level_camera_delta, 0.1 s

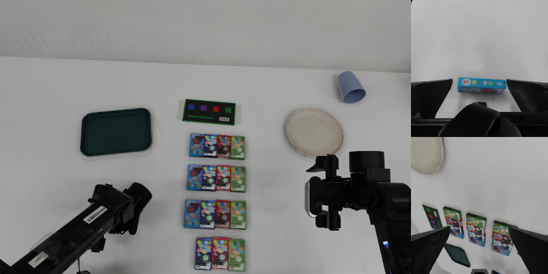R 277 712 236, -30 88 37, -4 37 -93, 88. L -314 824 194, -69 70 20, 12 -16 98, 87. Camera 883, 1 88 48, 100 -1 0

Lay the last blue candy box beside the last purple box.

R500500500500500500501 L502504511500499500501
